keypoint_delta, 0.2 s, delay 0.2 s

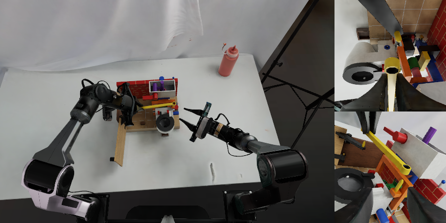R 65 748 335, -85 13 51, 41 -45 80, 39. L -116 727 357, 50 84 20, -14 -15 98, 8. Camera 940, -1 91 42, 100 1 0

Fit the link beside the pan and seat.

R500500500498502496502498503 L498507513501503492498501509
